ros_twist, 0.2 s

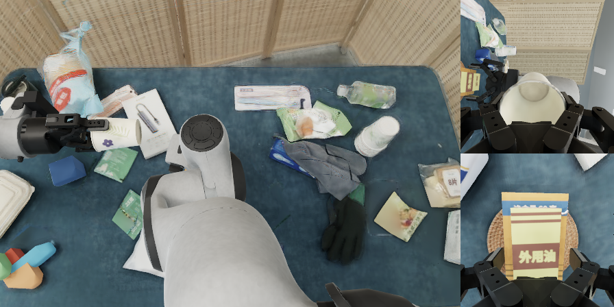R 445 -34 62, 9 -3 -100, 95 -30 9, 85. L 485 170 261, -2 -100 0, 0 0 100, 68. Camera 204 -43 858, 34 -5 -94, -8 -100 2

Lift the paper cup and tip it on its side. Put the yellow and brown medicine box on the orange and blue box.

right_twist: {linear: {x: -0.002, y: 0.001, z: 0.014}, angular: {x: 0.00, y: 0.00, z: 0.00}}
right_gripper: {position: 0.085}
left_twist: {linear: {x: 0.000, y: 0.000, z: -0.004}, angular: {x: 0.00, y: 0.00, z: 0.00}}
left_gripper: {position: 0.068}
